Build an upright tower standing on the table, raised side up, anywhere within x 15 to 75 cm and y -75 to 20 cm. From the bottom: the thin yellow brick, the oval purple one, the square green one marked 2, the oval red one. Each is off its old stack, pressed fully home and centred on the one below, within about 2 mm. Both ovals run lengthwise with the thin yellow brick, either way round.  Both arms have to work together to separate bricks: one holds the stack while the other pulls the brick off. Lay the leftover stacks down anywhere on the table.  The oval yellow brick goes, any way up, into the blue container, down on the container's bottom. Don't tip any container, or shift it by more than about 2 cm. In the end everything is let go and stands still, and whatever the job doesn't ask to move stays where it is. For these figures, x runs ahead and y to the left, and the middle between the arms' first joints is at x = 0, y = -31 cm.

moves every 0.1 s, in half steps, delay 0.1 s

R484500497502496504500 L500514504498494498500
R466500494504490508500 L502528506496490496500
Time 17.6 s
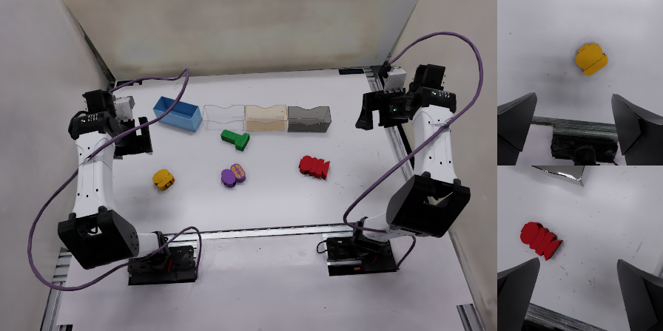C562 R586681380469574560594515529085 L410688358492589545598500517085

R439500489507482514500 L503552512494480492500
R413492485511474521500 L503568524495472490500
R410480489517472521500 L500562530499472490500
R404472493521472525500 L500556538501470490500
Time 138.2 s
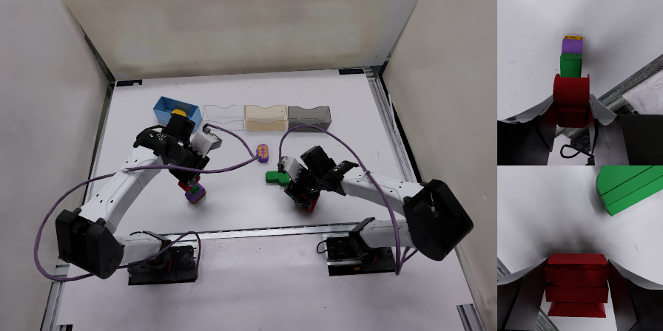C562 R535732340455587521546503589063 L451703342517595524575503434032

R496510504 L491528516501500512490
R498512502 L495532512497500510490
R500512500 L498528508498500508490
R500512498 L498524506498500508490
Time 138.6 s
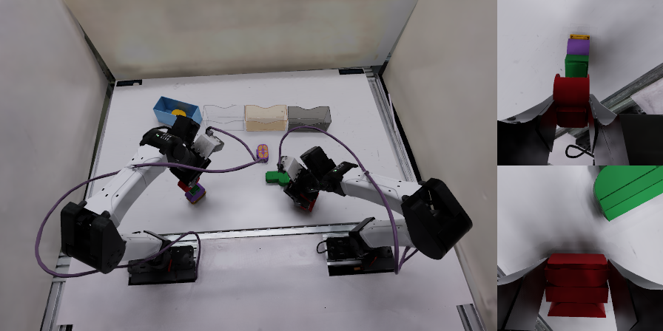C562 R535732341454586522546502589063 L450706343512597523575506434032

R500510498 L498526504498500508490
R500508498 L498526504498500506490
R500508498 L498522502498500506490
R500508498 L498520502
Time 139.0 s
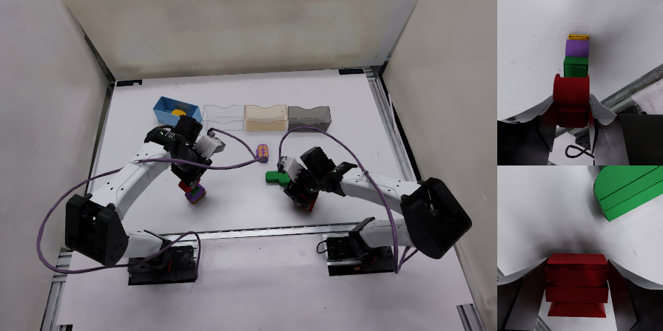C562 R535733341454586522546502589063 L450708343511598519575505434032

R500508498 L496518502
R500508498 L496516502
R500508498 L496514502
R500506498 L496514502
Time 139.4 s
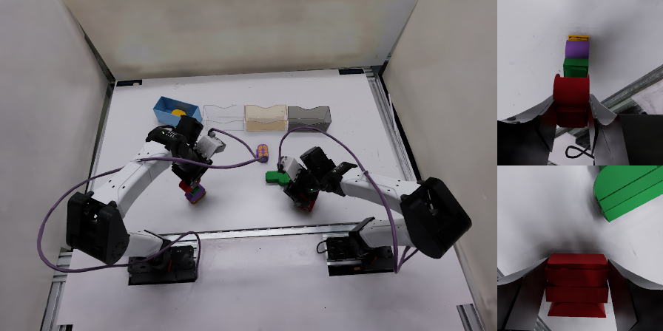C562 R535733341454586522546502589063 L450709343511598518574505433032

R500504498 L496514502
L496514500
L496512500
L496512500
L496512500
L496512500
L496512500
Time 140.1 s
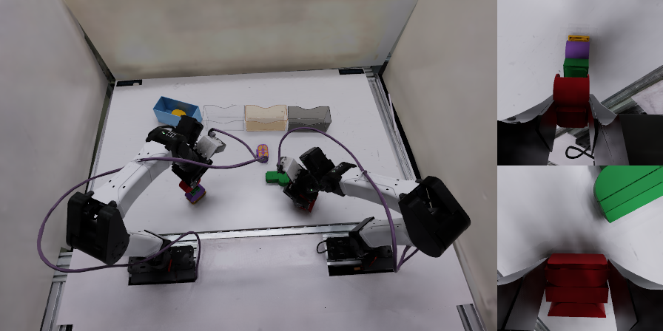C562 R535733341454586522546502589063 L450709343511598519574505433031

L498510500
L500506502
hold
hold
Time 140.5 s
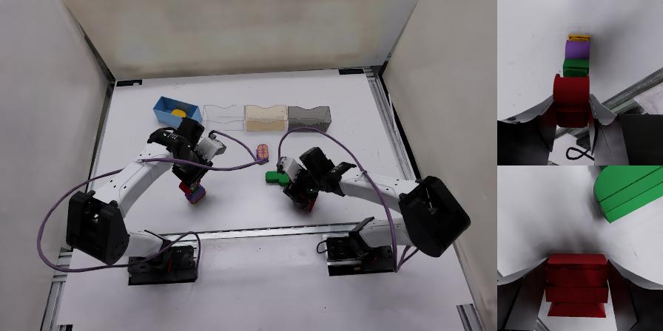C562 R535733341454586522546502589063 L449711343509598519574506433031

hold
hold
hold
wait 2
R502502498500500500523
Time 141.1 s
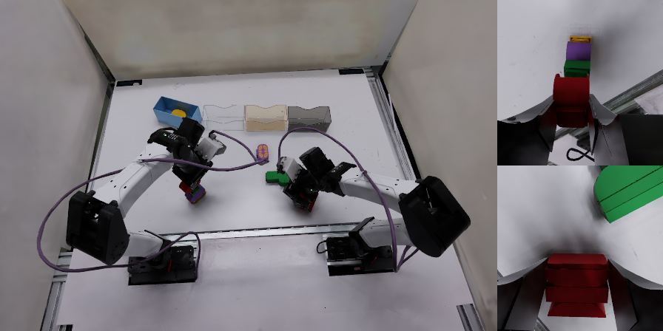C562 R535733341454586522546502589063 L449711343509598519574506433031

R502502498500500500523 L502500502498500498490
R500502498500500500520
R498496504 L504500502498500496490
R500484504 L504500502
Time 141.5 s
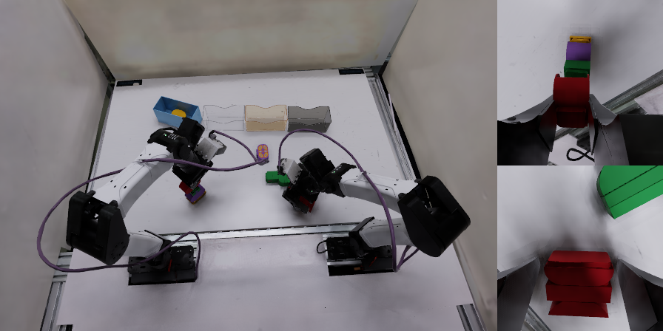C562 R535735340455587521546502589085 L449711343509598519574506433031

R506474502 L504500502
R518452497 L504500502
R529432492
R537416488
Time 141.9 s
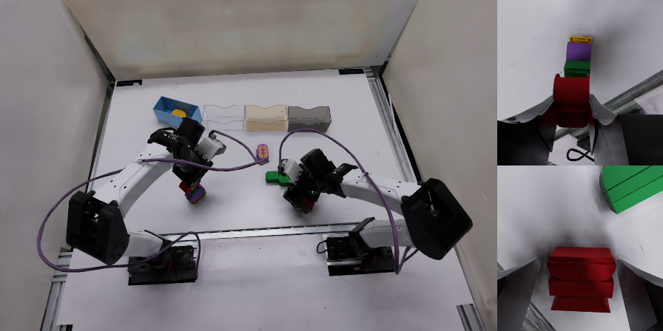C562 R537733339455587521546502589085 L449711343509598519574507433031

R537414490
R529430490
R527444483 L504500502
R525452483496496500500 L504500502
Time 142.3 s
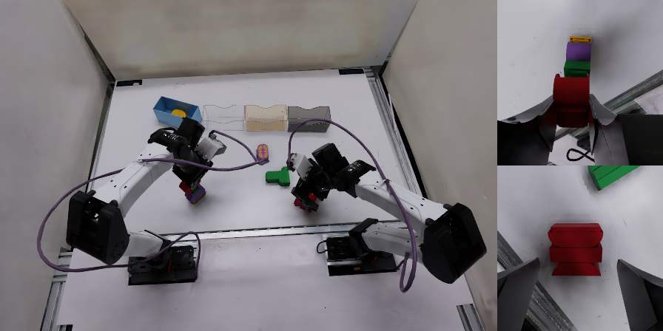C562 R542723338455586524547500588085 L450711343509598519574506433031

R523450485 L504498502
R517448491 L504496502
R512452495500496504500 L502496502
R508460496500496504500 L502496502
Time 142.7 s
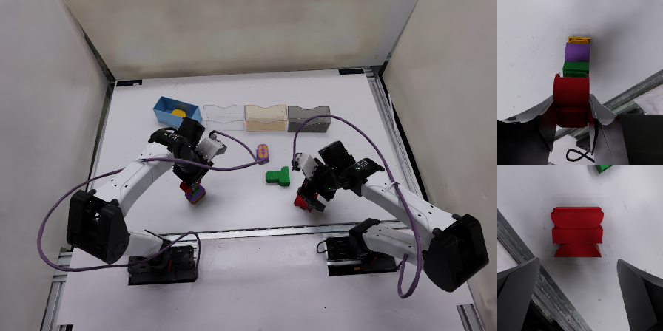C562 R545720336457587522547501588085 L450711343509598519574506433031

R506462496500496506500 L502496502
R506464496502496506500 L502496502
R506460498504496506500 L502496502
R506456500504496506500 L502496502
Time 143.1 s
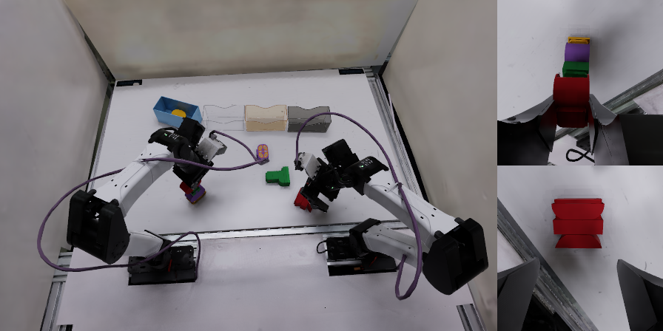C562 R547718335457588521547502588085 L450711343510598518574505433031

R502460500504496506500 L502496502
R498466502504496506500
R496470500504496508500 L500496502
R494470502504496508500 L500496502
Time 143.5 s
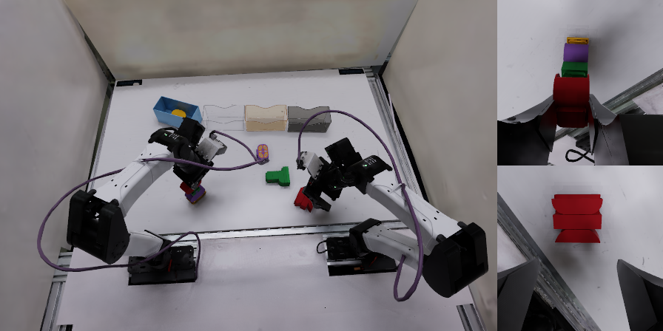C562 R548716335457588521547502588085 L450711343510598518574505433031

R494470504504498508500 L500496502
R494472504504498506500 L500496502
R494472504504498506500 L500496502
R494472506506498506500 L500496502
R494472506506498506500 L500496502
R494472506506498506500
R494472506506498506500 L500496502
R496472506506498506500
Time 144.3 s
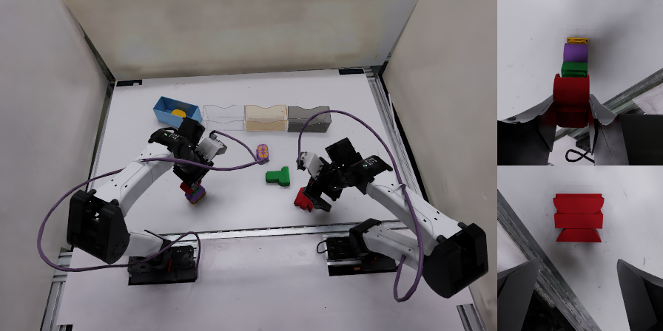C562 R548716334457588520546502589085 L450711343510598518574505433031

R496474504504498506500
R496482502
R498492500
R498494500
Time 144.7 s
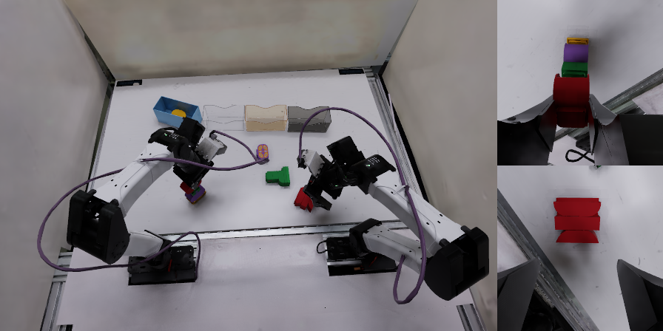C562 R548714335455587522546501589085 L450711343510598518574505433031

R498494500
R498494500
R498494500
R498494500
R498494500
R498494500
R500494502
R500494502
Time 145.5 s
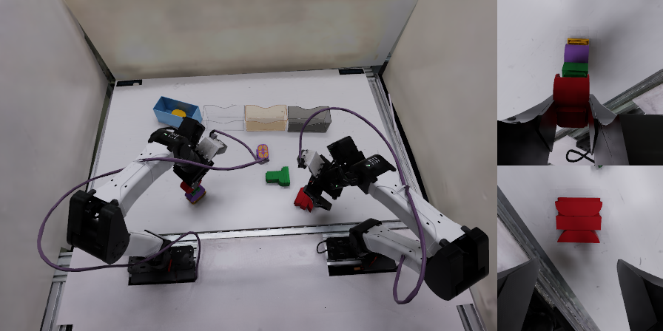C562 R548713335455587522546502589085 L450711343510598519574505433031

hold
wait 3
L500500500500502498490
hold
hold
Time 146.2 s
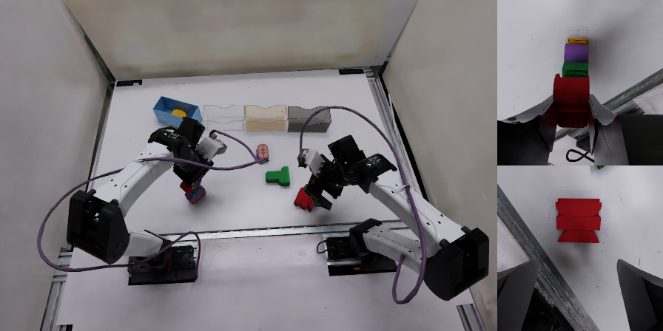C562 R548713335454586522546502589085 L450711343510598519574505433031

hold
hold
hold
L502504500496500500490
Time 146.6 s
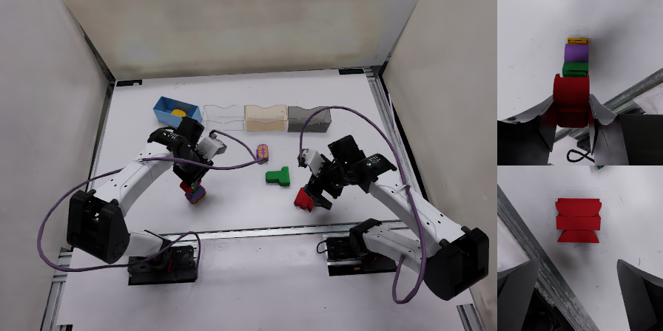C562 R548713335454586522546502589085 L450711343511598518573504432031

L502510500
L502514500494500502490
L500518500492500504490
L500522500490500505490
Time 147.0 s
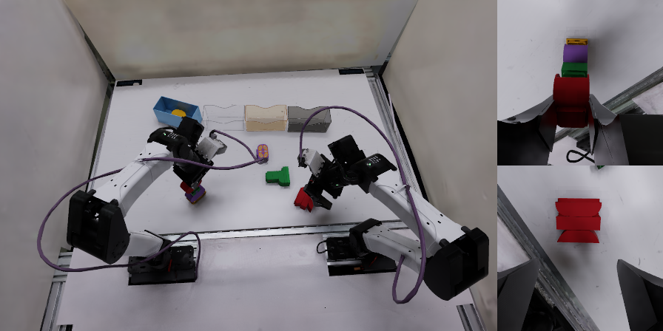C562 R548713335454586522546502589085 L450711343511598518573504432031

L500524498488500505490
L500524498490500505490
L500522498490500505490
L500520498490500503490
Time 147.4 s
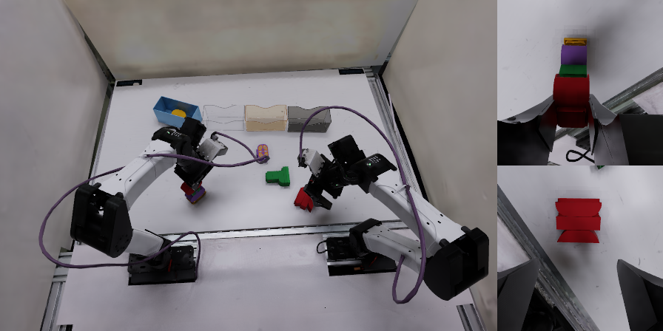C562 R548713335454586522546502589085 L450714343510599514573502432031

L500522498490500505490
L496526492488500505490
L495530486486500505490
L493532482484500507490
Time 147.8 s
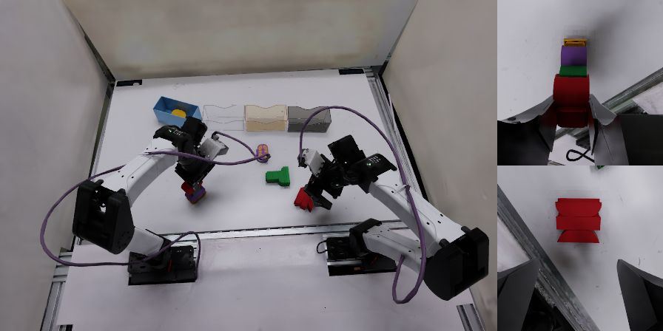C562 R548713335454586522546502589085 L450714343509599512573502432031

L491536477482500507490
L489540473479500509490
L488544467477498509490
L488542463477498509490
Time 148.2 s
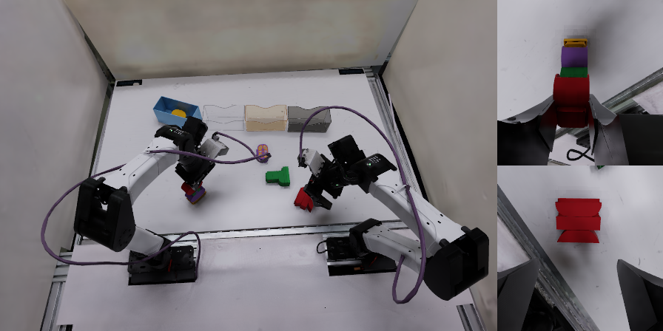C562 R548713335454586522546502589085 L450715343508599510573501432031

L486542459477498509490
L486542459477498509490
L484546455473498511490
L483550451471498510490
L481554447469498512490
L479558443465498512490
L479562439463498514490
L500500500500500500490
L500500500
L500504498
L498506498
L498506498498500502523
L498506496498500502523
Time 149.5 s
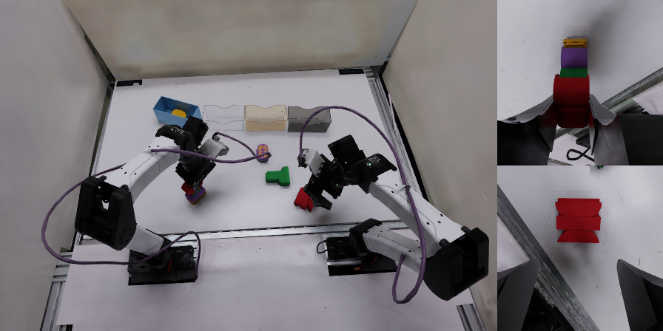C562 R548713335454586522546502589085 L450715343508599510573501432032

L498506496498500502520
L498506496
L498506496
L498506496
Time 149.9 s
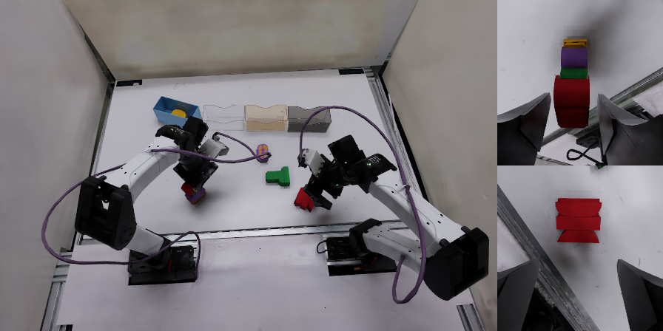C562 R548713335454586522546502589085 L450715343508599510573501432053

L498506496
L498506498
L498506498
L498496498
L498488498
L498464498
L500440500
L492428498
L483430487
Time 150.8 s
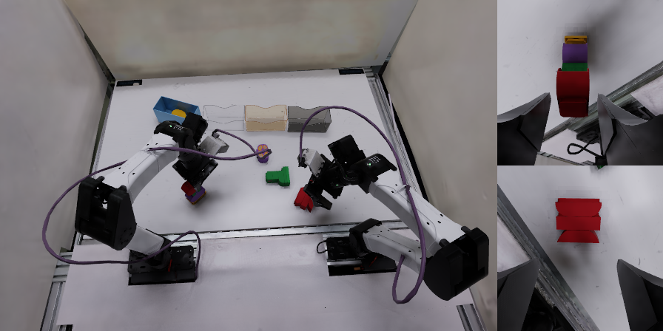C562 R548713335454586522546502589085 L451710344509599510573501432053

L465424474
L456412468
L459412472
L470422470
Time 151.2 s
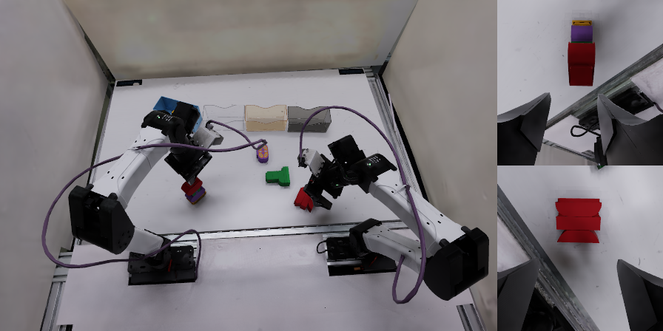C562 R548713335454586522546502589085 L447699344508599511574502432053

L481454473492502502500
L489478477492502502500
L493492484492502502500
L497494490
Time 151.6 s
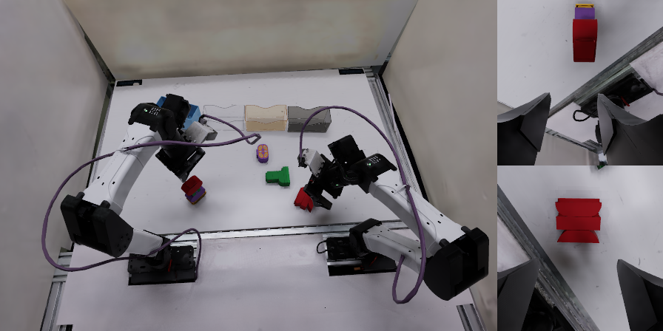C562 R548713335454586522546502589085 L444691341508599510573501432053

L498494494
L498494496
L500496498
L500496500
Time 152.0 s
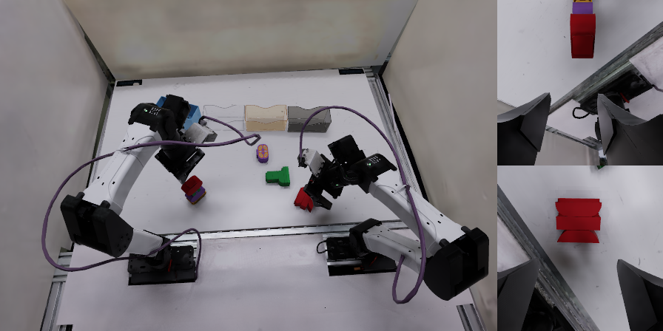C562 R548713335454586522546502589085 L444691340507599509573501431053

L500496500
L500494500
L500496500
L500496500
L500496500
L500494500
L500496500
L500496500
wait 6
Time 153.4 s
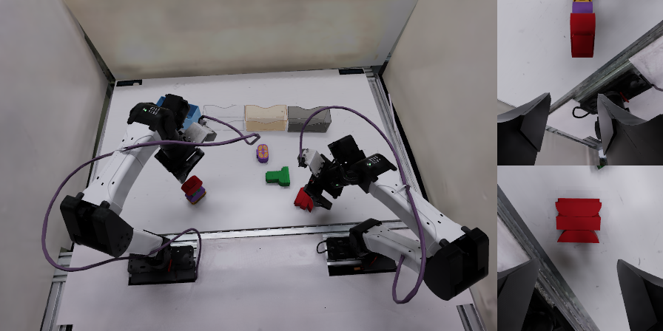C562 R548713335454586522546502589085 L444691340508599509573500431053

hold
hold
hold
hold
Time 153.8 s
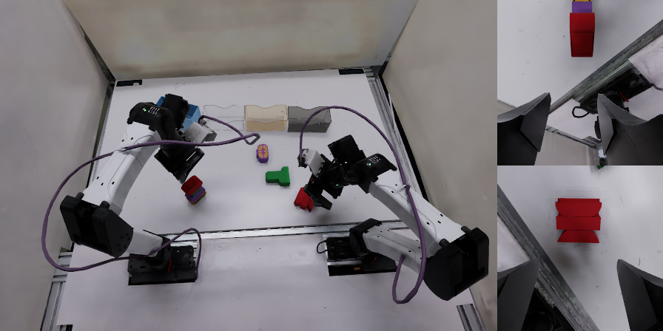C562 R548713335454586522546502589085 L444691340508599509573500431053

hold
hold
hold
hold
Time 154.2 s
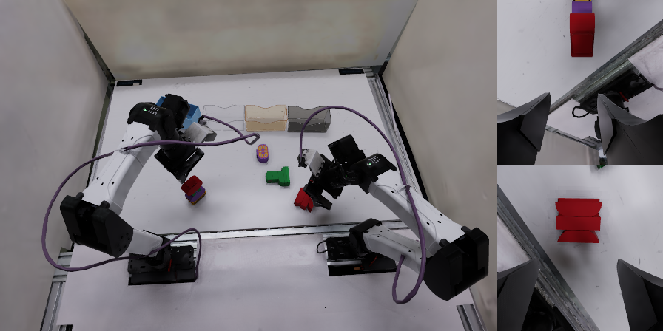C562 R548713335454586522546502589085 L444691340508599509573500431053

hold
hold
hold
hold
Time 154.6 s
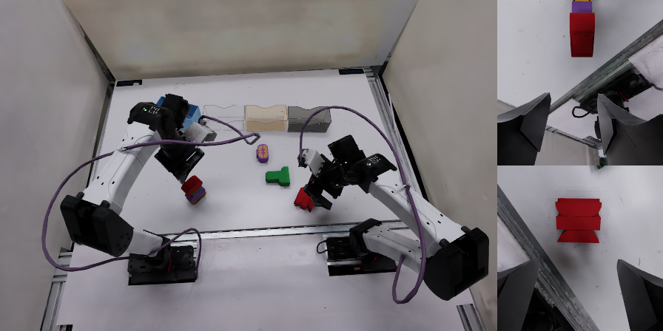C562 R548713335454586522546502589085 L444691340508599508573500431053

done
